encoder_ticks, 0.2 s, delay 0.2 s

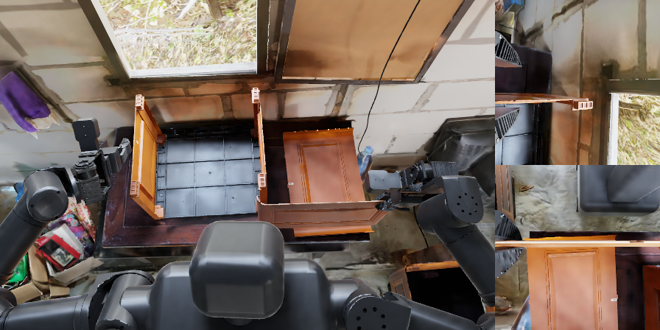R joints -117 -110 107 -139 -6 30 94, 275 -383 303, 0 19 -98, 100 0 0, 5. L joints 34 82 52 -133 131 42 61, 446 350 371, 73 5 -68, 7 -100 0, 47. Camera -36 -27 1318, 40 1 -92, -2 -100 -2
717,800,3268,469,1984,2394,3116,5,2440,2985,2635,532,3536,2525,2737,47

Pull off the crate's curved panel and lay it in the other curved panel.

801,775,3192,579,1968,2256,3115,0,2441,2984,2632,532,3541,2529,2736,47
